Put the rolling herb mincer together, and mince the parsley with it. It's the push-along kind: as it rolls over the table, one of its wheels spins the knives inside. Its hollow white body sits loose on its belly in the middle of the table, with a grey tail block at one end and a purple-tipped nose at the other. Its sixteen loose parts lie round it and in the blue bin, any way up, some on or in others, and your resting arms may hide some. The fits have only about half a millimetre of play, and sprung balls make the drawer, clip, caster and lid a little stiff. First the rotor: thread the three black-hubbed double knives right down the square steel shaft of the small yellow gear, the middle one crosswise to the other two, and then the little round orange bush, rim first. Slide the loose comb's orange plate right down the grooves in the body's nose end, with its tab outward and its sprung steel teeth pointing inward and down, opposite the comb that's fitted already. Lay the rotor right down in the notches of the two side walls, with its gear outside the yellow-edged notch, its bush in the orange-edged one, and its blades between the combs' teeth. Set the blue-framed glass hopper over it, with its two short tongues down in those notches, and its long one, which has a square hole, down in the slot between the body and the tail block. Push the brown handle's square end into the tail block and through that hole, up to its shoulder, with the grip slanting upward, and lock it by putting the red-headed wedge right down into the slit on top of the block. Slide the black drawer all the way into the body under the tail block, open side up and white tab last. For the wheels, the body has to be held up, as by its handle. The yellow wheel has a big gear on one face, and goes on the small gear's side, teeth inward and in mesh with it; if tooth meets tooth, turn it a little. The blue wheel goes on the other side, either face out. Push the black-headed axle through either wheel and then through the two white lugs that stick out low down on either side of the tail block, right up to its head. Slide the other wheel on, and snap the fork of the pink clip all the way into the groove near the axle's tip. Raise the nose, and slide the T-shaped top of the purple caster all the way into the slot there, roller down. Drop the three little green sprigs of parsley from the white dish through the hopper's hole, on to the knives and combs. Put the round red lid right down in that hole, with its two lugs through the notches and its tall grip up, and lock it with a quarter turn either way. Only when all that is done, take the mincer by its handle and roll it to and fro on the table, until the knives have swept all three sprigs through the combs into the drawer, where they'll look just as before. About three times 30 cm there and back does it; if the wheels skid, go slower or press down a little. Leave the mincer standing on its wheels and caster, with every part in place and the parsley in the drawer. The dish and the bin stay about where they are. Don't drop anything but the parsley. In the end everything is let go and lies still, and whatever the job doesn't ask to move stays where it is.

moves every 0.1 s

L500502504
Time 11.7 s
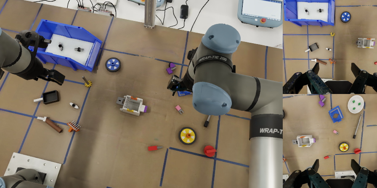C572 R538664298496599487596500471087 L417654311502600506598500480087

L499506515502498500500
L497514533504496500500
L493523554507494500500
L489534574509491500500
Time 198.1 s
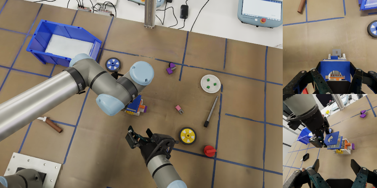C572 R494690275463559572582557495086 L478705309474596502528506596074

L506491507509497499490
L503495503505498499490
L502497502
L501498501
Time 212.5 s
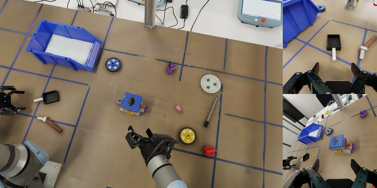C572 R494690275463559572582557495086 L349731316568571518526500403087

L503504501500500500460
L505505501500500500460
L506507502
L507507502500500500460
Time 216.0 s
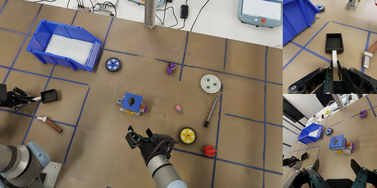C572 R494690275463559572582557495086 L357734317569570518526500403012

L499491501
L499495501
L499497501
L499498501
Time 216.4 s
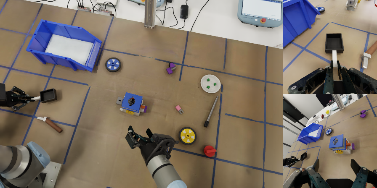C572 R494690275463559572582557495086 L357732318569570518526500403012

hold
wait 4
L505501502500501500490
L518502508500505500490
L539503516500510501490
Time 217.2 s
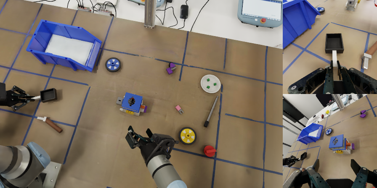C572 R494690275463559572582557495086 L358732318569571517524500403012

L564506524499515501490
L590507528499520501490
L614509528499525501490
L634510523500528501490
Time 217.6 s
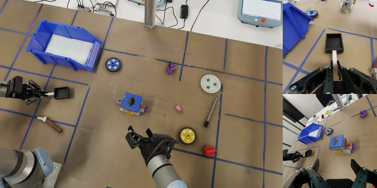C572 R494690275463559572582557495086 L377733325570571506509500400012

L608508515500522501490
L616509507500522501490
L617509498500522500490
L620509490500522500490
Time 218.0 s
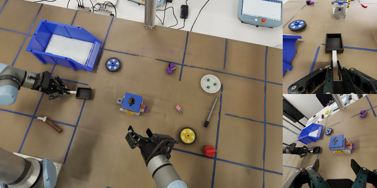C572 R494690275463559572582557495086 L406735328569572493489500401012

L612508485500521500490
L590507484500516500490
L561505488500511500490
L536503492500506500490
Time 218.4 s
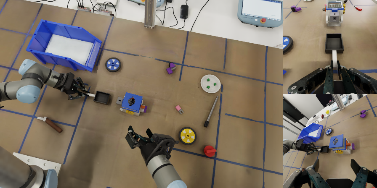C572 R494690275463559572582557495086 L429737325567572483475500403012

L519502495500503500490
L509501498
L504501499
L502501499
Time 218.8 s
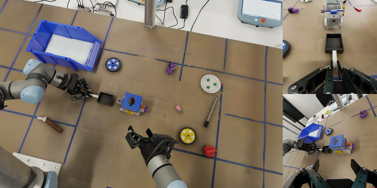C572 R494690275463559572582557495086 L432737324567572482473500404012

hold
hold
L510501497
L531501491
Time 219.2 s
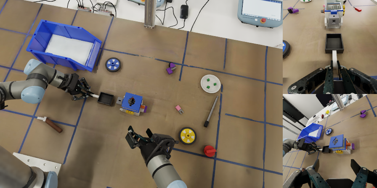C572 R494690275463559572582557495086 L433737324567572482473500404012

L542500487
L537500488
L526500491
L515500494
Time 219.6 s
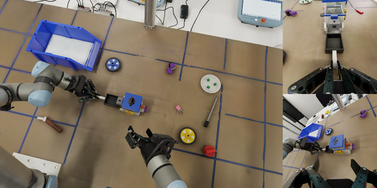C572 R494690275463559572582557495086 L441737322567572482473500404012

L507500497
L503500498
hold
hold
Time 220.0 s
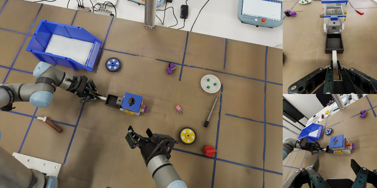C572 R494690275463559572582557495086 L443737321567572482473500404012

hold
R501501502499501501500
R502503505496503503500
R504506511492506506500
R507509517486510510500
R509513524481515513500
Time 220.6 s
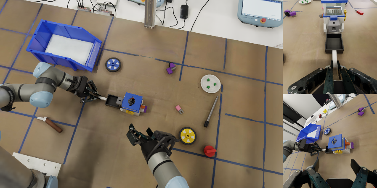C572 R495692277463561570579560488086 L443737321567572481473500404012

R511517529475519517500
R512520533471524519500
R513524536467528521500
R514526537464531521500
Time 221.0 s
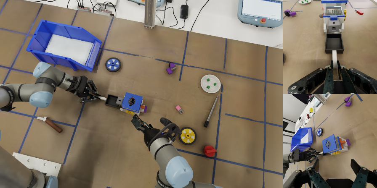C572 R498696285465571561564565460086 L443737321567572481473500404012

R514528537461534521500
R514530535460537520500
R514531533459539518500
R513531530459540515500
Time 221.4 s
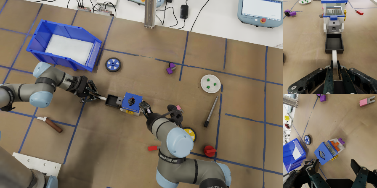C572 R501704294468583545536555424086 L443737321567572481473500404012

R512530527460540513500
R511528523461539510500
R510526520464538507500
R509523516467535505500
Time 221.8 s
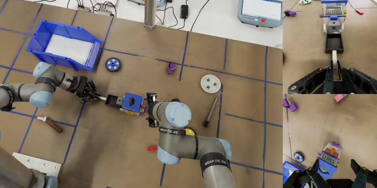C572 R504710300471592526503528404086 L443737321567572481473500404012

R508520513471532503500
R506516510475527501500
R505513508480522500500
R503509505485516500500
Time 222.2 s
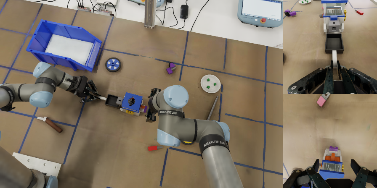C572 R506715302474596512480506402086 L443737321567572482473500404012

R502506503490510500500
R501503502494506500500
R501502501497503500500
hold
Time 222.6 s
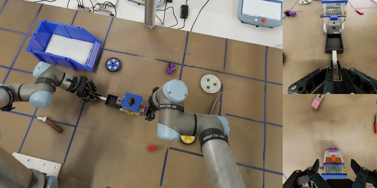C572 R506716303475597507473500404086 L443737321567572482473500404012

hold
R499504501500500500468
R498506501500500500468
R497509501500500500468
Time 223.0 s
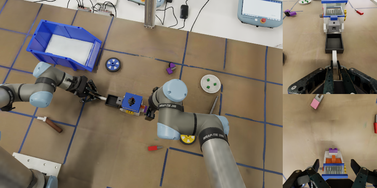C572 R506717303475597507473500404078 L443737321567572482473500404012

R497509501
R497510500501500500483
R497510500
R498510500
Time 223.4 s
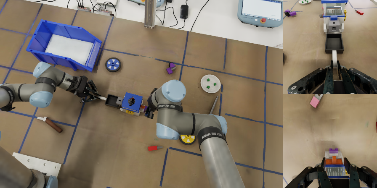C572 R506719303475597507472500404054 L443737321567572482473500404012

R498509500
R498508499
R498508499
R498506499
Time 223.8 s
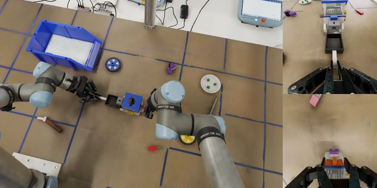C572 R505720304475597508472500404054 L443737321567572482473500404012

R498506499
R498505499
R499505499
R499505499
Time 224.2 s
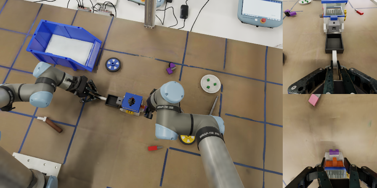C572 R505722304475597508472500404054 L443737321567572482473500404012

R499505499
R499505499
R498505499
R498505499
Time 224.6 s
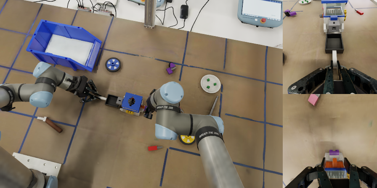C572 R505723304475597508472500404054 L443737321567572482473500404012

R498505499
R499505499
R499505499
R499504499
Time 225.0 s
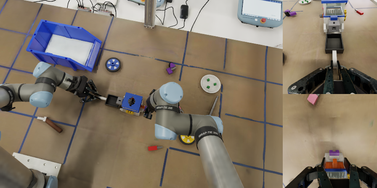C572 R504724304475597508472500404054 L443737321567572482473500404012

R499503499
R499502499
R499502499
hold
